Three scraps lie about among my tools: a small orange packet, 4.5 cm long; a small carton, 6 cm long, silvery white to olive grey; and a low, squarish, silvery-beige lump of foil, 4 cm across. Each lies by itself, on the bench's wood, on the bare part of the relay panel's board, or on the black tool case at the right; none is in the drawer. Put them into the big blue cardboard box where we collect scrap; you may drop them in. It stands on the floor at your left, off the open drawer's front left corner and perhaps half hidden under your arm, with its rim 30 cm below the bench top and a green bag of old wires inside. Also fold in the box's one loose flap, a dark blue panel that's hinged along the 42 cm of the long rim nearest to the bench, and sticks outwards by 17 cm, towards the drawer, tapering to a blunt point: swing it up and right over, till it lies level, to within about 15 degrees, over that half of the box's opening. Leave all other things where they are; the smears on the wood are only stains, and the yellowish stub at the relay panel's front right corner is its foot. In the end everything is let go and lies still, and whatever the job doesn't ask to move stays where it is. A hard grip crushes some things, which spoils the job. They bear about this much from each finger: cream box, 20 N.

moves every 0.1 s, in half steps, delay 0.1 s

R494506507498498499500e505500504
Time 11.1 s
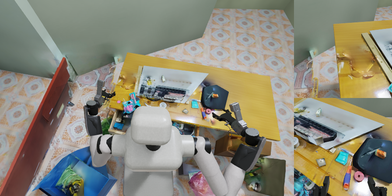C564 R618747350473560576594499535071e600738235 L430779404523559577596501471071e429768278

R479520523496490501500e522500517
R458538546492482500500e543498533
R437554561486474498500e560494551
R420570562481468494500e571488564
R413582556478464490500e574482575
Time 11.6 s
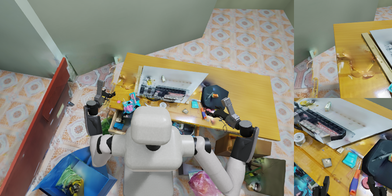C564 R608756359464566566588501547071e608736242 L430779404523559577596501471071e429768278

R417590543476464483500e572474581
R428590527473464478500e568466582
R443586511474468476500e559462577
R462574502479474477500e545462567
R478560496485480481500e531468551
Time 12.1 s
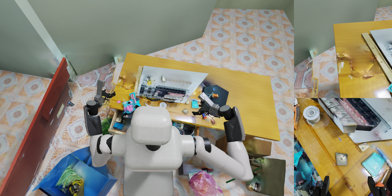C564 R591778366461583539572501569071e624730260 L430779404523559577596501471071e429768278

R491538495489488487500e520480533
R499514498495494495500e508490515
hold
hold
hold
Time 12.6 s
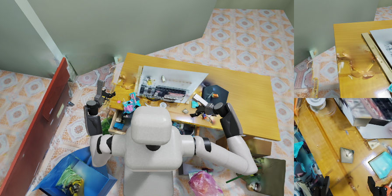C564 R589784365464588531567501575071e628726266 L430779404523559577596501471071e429768278

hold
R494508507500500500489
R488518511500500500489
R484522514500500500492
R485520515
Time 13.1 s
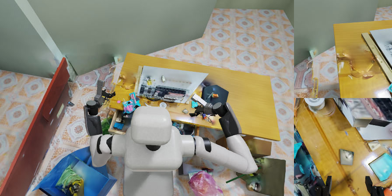C564 R588787366465588531567500575061e628726267 L430779404523559577596501471071e429768278

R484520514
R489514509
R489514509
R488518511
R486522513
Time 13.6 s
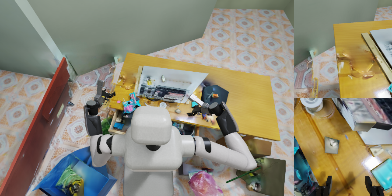C564 R585792369465588531567500574061e629727271 L430779404523559577596501471071e429768278

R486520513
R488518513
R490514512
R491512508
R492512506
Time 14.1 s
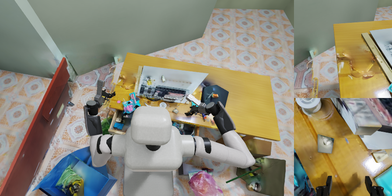C564 R583797371465588531567500575061e629729275 L430779404523559577596501471071e429768278

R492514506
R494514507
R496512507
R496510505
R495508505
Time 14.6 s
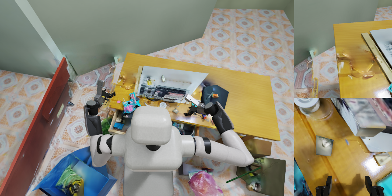C564 R581800373465589531566500575061e628730276 L430779404523559577596501471071e429768278

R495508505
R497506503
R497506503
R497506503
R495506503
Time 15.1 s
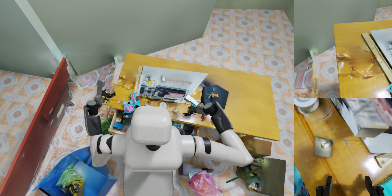C564 R581802373465589531566500575061e628731277 L430779404523559577596501471071e429768278

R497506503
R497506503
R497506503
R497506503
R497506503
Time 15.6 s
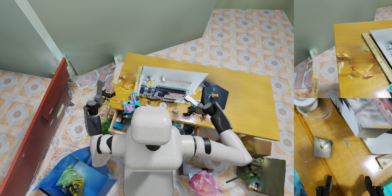C564 R581803373465588531566500575061e628732277 L430779404523559577596501471071e429768278

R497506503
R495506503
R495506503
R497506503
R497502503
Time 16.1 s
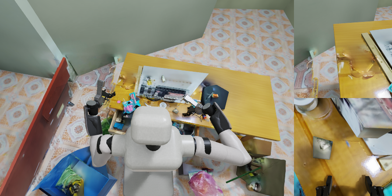C564 R580805374465588531566500575061e627733278 L430779404523559577596501471071e429768278

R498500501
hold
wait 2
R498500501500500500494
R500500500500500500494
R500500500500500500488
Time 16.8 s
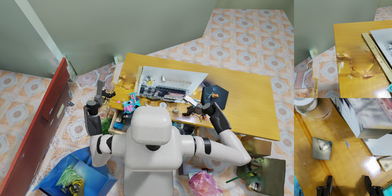C564 R580805374465588531567500575058e627733278 L430779404523559577596501471071e429768278

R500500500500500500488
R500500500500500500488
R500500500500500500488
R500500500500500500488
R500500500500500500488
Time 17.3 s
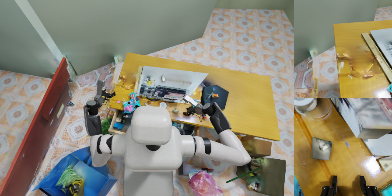C564 R580805374465588531567500575039e627733278 L430779404523559577596501471071e429768278

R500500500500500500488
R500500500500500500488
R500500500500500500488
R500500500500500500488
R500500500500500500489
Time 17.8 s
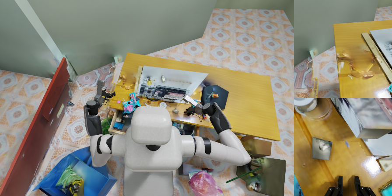C564 R580805374465588531567500575019e627733278 L430779404523559577596501471071e429768278

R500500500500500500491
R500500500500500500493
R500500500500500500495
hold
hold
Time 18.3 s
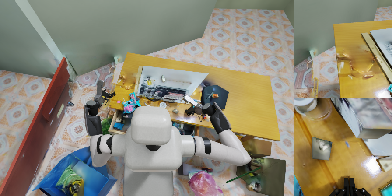C564 R580805374465588531567500575001e627733278 L430779404523559577596501471071e429768278

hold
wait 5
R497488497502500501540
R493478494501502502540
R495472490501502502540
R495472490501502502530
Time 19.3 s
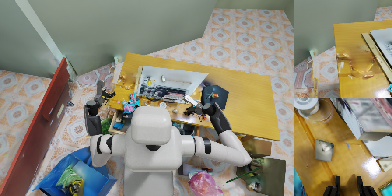C564 R579802373464588532567500574035e627733276 L430779404523559577596501471071e429768278

R495474490501502502518
R496480493501500502509
R487486494501502502500
R476490495503504503500
R468490495505504505500
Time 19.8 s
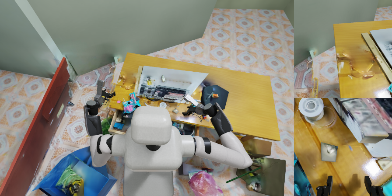C564 R577797372464586535568500573059e627732273 L430779404523559577596501471071e429768278

R469490493503502505500
R471488494503502505500
R482492497
R482500499503502505500
R477506502503504503500
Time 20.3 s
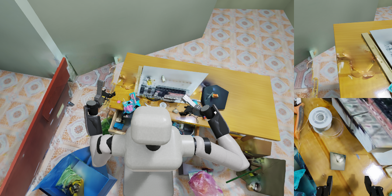C564 R571795372461584539570499571059e624736271 L430779404523559577596501471071e429768278

R467508499503504505500
R468504501
R472504502503502503500e495508503
R478502504
R484508499
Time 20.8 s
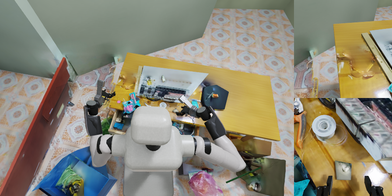C564 R565796372460582542572500569059e622740270 L430779404523559577596501471071e429768278

R489512503499500502500
R492514506
R494514507
R495512505
R496512505
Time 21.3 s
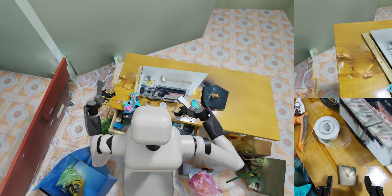C564 R562799372460582541572500570059e621742271 L430779404523559577596501471071e429768278

R496510505502502501500
R497510503
R498508501
R498508499
R499508502
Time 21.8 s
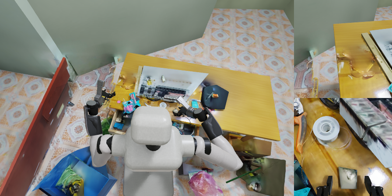C564 R561801373460581542572500569059e620743272 L430779404523559577596501471071e429768278

R499508504e505494505
R501506504e506494508
R501506502
R501506502
R499506502
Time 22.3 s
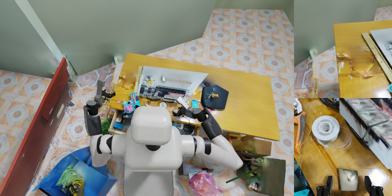C564 R560803373460581542572500569059e620743272 L430779404523559577596501471071e429768278

R501506502
R499506504
R499508504
R499506504
R501506502
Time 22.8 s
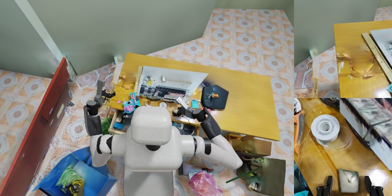C564 R560804374460581542572500569059e620743273 L430779404523559577596501471071e429768278

R501504502
R499504502
hold
hold
hold
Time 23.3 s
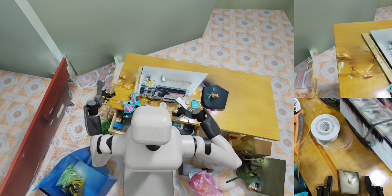C564 R560805374460581542572500569059e620744273 L430779404523559577596501471071e429768278

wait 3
R502500501500500500494
R502500501500500500494
R500500500500500500488
R500500500500500500488
R500500500500500500488
R500500500500500500488
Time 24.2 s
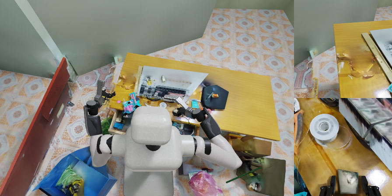C564 R560805374460581542573500569045e620744273 L430779404523559577596501471071e429768278

R500500500500500500488
R500500500500500500488
R500500500500500500488
R500500500500500500494
R500500500500500500494
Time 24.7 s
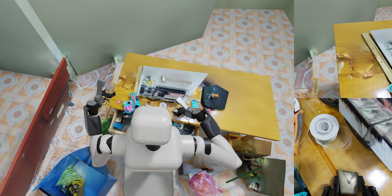C564 R560805374460581542573500569036e620744273 L430779404523559577596501471071e429768278

R500500500500500500494
R500500500500500500504
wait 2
R500488500
R500476500
R500468500
R501474498
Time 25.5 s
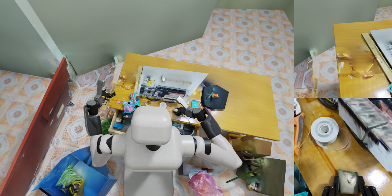C564 R560802374460581543573500569036e620743273 L430779404523559577596501471071e429768278

R501474498
R499472498
R501470498
R500468500
R500468500
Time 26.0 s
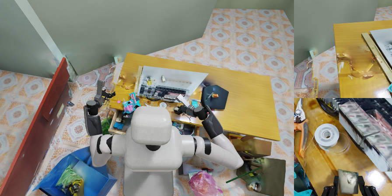C564 R560795374460581542573500569036e621742274 L430779404523559577596501471071e429768278

R498476499e515480506
R500476500e517478507
R502474499
R501470498
R498468499
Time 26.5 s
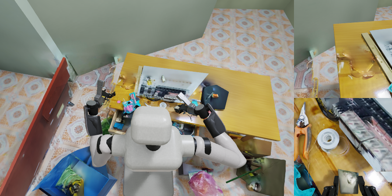C564 R560789374460581542573500569036e624739275 L430779404523559577596501471071e429768278

R500466500
R500468500e514476508
R500480500e514478508
R502494501
hold
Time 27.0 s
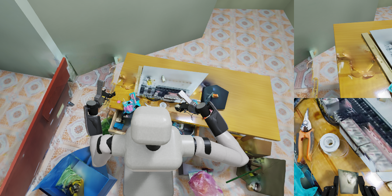C564 R560783374460581543573500569036e625736277 L430779404523559577596501471071e429768278

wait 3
R496500501499498502500e499500502
R480498505501496504500e494512507
R459494513504494509500e485528516
R430488518506492514500e476544526
R404480522509486519500e465554542
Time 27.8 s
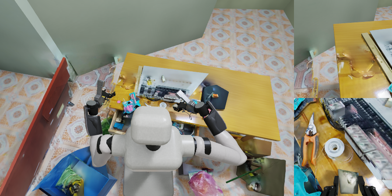C564 R554782375455579542570502571036e623739280 L430779404523559577596501471071e429768278

R374468524511480520500e456562558
R352452524513474520500e448562579
R329436518517466520500e441554598
R317424508520460518500e433542610
R307414491523454513500e428528621
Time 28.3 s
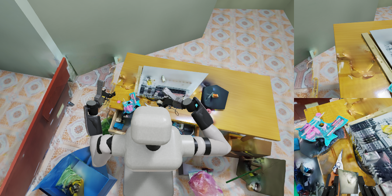C564 R520773379435566537552504585036e612752296 L430779404523559577596501471071e429768278

R308408472529450508500e424510628
R318410452533448501500e421490629
R335422436533448495500e423474624
R357436426534450491500e423460615
R382452427535454487500e430450601
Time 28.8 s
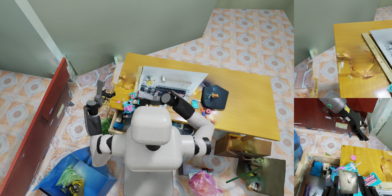C564 R477754368421558520512482598036e594752325 L430779404523559577596501471071e429768278

R407468432531460486500e438446584
R429482442527468487500e448450566
R452492457522478488500e462458547
R472496473515486492500e475474528
R488498490505494497500e490488512
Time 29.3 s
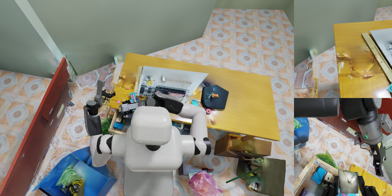C564 R459749354424563512482461590036e582741342 L430779404523559577596501471071e429768278

hold
hold
hold
hold
L501502496e499498498
L500510485497502497500e493496490
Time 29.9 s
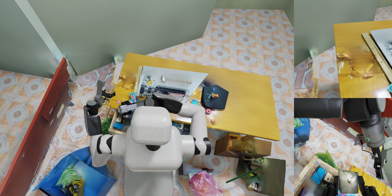C564 R458749354424564512481460590036e581740343 L430779404523559577596501471071e428768278

L500520471492504491500e483490479
L496528455489506487500e474484468
L496536443485508485500e468478458
L495536430482510482500e462470452
L496530420481510478500e457462446
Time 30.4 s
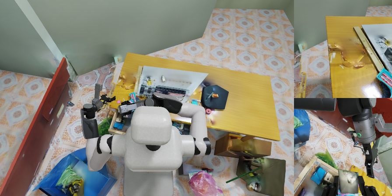C564 R458749354424564512481460590036e581740343 L432784395534562571593487466071e423764271

L496524413480510476500e452454443
L497514410478512475500e449446444
L499500408479514473500e447438445
L503486409479512471500e448432450
L506472414482512470500e449426454
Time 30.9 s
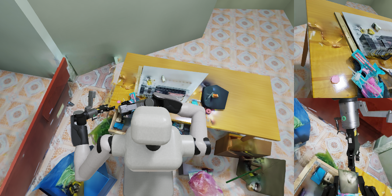C564 R458749354424564512480460590036e581740343 L434785374558560555582458460071e412752258

L510460422482512468500e450422463
L512450430482512468500e452420472
L513440439484512468500e454420480
L517432449485512466500e457422490
L516430459487512467500e461426497
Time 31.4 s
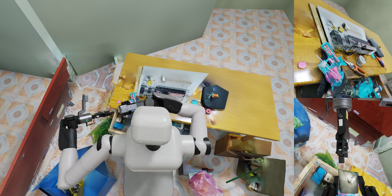C564 R458749354424564512480460590036e581740343 L439771357580544541559430459071e400734251

L517432470488510470500e465432505
L517434478489508472500e471440508
L516438482491508474500e474448511
L512446489492506477500e480456513
L510458493493506481500e484466514
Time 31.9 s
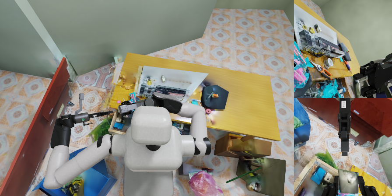C564 R458749354424564512480460590036e581740343 L444752351592523531534414462071e393719252

L507470496494504486500e488476511
L502482499496502493500e492484506
L501494498e498492501
hold
hold
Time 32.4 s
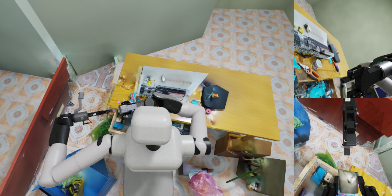C564 R458749354424564512480460590036e581740343 L445747350595516528526410465071e390714254

hold
hold
L523504507500500500466
L542506512500500500466
L539504509500502500477
L531504507502502501495
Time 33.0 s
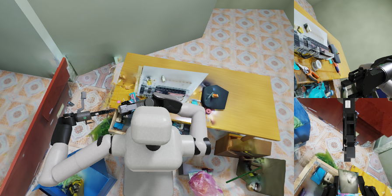C564 R458749354424564512480460590036e581740343 L449748351595516528526410465039e390715254

L529504508
L527504508
L521502506e493492510
L517502505e493490510
L516504502
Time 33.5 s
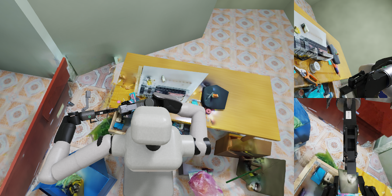C564 R458749354424564512480460590036e581740343 L455748353595516528526410464037e389715256

L514504502
L514504502
L513504504
L512502503
L506500502
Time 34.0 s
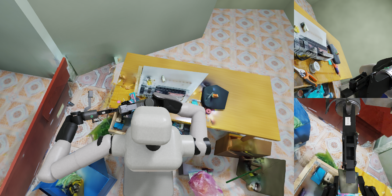C564 R458749354424564512480460590036e581740343 L459749354595516528526410465037e388714258

hold
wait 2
L501500502500500500494
L502500501500500500494
L500500500500500500488
L500500500500500500488
